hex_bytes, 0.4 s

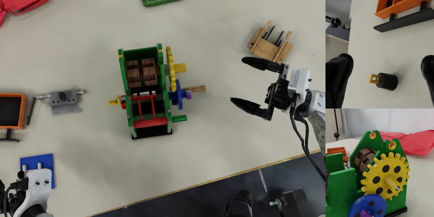R 153 628 217, -95 -11 31, 31 1 95, 80. L -326 735 40, -65 36 67, 59 79 15, 50. Camera 835, 0 97 25, 100 0 0

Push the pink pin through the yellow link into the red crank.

80080080080080080001D6B371E7CD7205A256763D
